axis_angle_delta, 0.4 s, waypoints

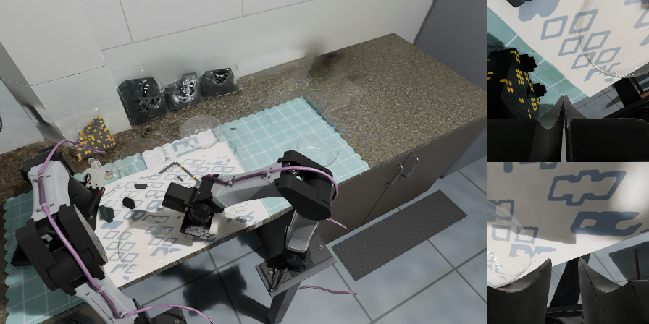R 194 24 54, 29 13 -95, -59 -75 -29, 28. L 312 262 127, 2 -15 -99, -62 -77 10, 0. Camera -218 61 901, 55 -28 -79, -45 -89 0

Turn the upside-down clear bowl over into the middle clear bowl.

right position: -1.4 4.8 -0.7; rotation: 0.97 0.10 0.21 11.3; gripper: 2.8
left position: 0.9 -1.0 -5.7; rotation: -0.07 0.49 -0.87 15.2
